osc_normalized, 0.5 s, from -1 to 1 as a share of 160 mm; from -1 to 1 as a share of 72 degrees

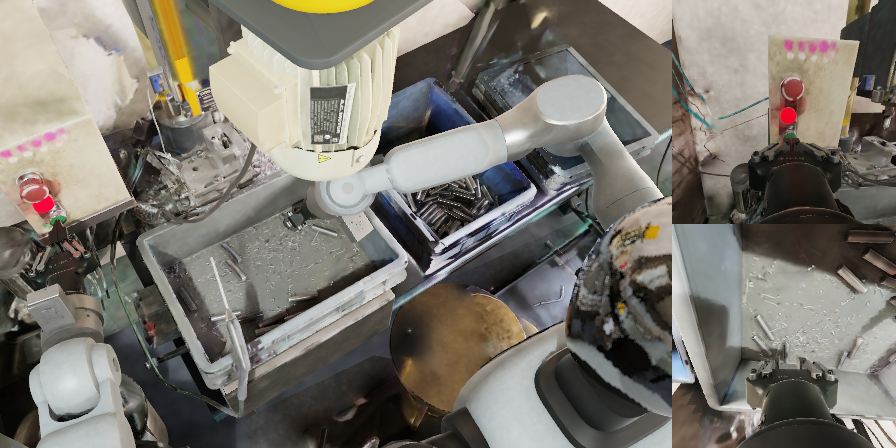R 569 131 35, 46 19 -87, -30 95 5, 32. L 588 513 259, 98 -4 -18, -4 -100 0, 2. Camera -47 334 1031, 48 -24 -84, -44 -90 0

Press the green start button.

[0.027, -0.005, -0.040, -0.004, 0.008, 0.013, 0.46, -0.080, -0.007, -0.006, -0.002, 0.001, -0.001, 0.96]
